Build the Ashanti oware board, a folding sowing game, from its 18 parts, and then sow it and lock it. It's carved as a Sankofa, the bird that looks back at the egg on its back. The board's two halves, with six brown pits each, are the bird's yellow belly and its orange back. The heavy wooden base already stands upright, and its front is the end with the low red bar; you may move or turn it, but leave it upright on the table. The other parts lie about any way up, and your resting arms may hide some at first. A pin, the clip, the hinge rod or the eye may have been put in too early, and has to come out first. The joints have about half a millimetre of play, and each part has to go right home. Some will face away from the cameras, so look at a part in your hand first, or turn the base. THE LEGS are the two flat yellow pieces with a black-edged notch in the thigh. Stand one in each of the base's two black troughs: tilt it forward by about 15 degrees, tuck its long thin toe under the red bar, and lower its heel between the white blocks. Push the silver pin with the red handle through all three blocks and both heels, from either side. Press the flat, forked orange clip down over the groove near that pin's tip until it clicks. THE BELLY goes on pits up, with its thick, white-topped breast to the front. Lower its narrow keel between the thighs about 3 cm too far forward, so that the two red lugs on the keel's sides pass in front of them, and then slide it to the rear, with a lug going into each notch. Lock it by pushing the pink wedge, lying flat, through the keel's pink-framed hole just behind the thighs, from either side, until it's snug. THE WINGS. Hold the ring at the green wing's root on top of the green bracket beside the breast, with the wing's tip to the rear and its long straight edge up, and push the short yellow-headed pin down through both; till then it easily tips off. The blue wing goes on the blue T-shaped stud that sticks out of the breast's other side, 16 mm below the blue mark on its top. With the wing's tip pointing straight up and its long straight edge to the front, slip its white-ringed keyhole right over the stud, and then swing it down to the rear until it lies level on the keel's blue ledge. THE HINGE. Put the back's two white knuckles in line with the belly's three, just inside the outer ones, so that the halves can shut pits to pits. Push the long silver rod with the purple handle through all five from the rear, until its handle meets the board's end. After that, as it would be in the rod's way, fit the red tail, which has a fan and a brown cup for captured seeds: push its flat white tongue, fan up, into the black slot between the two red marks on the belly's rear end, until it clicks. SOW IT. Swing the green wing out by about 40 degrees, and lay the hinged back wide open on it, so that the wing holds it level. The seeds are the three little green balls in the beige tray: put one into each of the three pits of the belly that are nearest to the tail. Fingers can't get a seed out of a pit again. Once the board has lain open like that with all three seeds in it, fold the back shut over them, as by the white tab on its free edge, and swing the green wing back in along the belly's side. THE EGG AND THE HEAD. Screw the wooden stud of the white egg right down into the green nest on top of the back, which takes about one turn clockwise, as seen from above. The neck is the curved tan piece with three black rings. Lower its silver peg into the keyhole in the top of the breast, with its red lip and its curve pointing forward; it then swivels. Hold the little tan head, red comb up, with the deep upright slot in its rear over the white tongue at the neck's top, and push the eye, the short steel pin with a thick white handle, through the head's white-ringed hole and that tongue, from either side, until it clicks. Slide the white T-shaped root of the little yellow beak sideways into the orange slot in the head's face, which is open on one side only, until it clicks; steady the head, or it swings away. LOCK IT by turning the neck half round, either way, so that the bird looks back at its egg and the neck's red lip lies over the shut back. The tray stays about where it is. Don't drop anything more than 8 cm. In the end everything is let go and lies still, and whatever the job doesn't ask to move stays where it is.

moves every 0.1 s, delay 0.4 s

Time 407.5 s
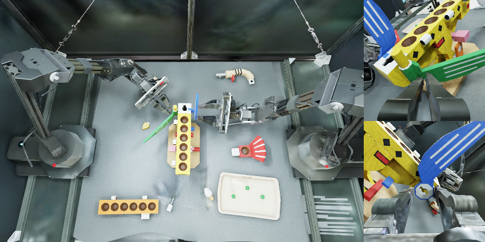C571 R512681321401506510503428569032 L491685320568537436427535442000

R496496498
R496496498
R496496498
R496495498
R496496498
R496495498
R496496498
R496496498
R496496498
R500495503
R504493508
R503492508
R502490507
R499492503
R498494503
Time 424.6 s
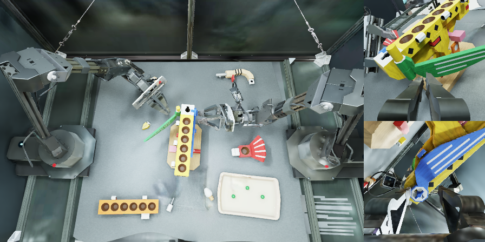C571 R514680315400494503502429430044 L489685320568536437427536442000

R510504521500507498500
R509504520500507498500
R510505520500507498500
R508503517500506499500
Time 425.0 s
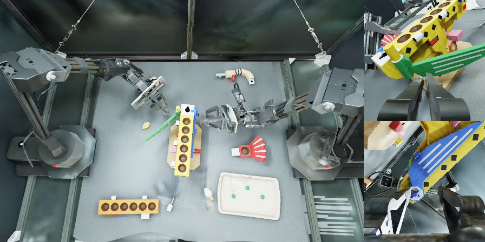C571 R515680314400494503503429429044 L488685320568537437427536442000

R505502509500503499500
R502501504
hold
hold
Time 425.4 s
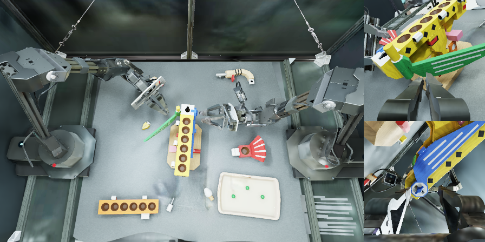C571 R517681318400495507498429429044 L488685320568537437427536442000

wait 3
R502494500499500501500 L500494502500500500540
R505487501499499502500 L500488505500500499540
R507475500498497503500 L501477508500501498540
R508466500498495504500 L502468511500502497530
R507455496498492507500 L503457505502507496517
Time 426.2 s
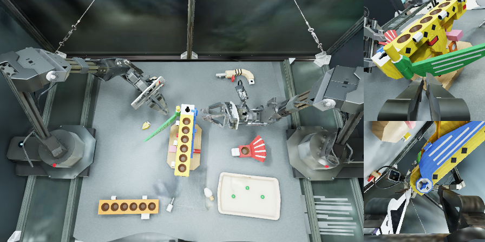C571 R518681319400495508497429429044 L488685320568537437427536442010

R507450492498489509500 L503451499503512496507
R506444487499484510500 L503452488505517497500
R505441483501481510500 L503456478507520499500
R504445483504481508500 L503467472508521500500
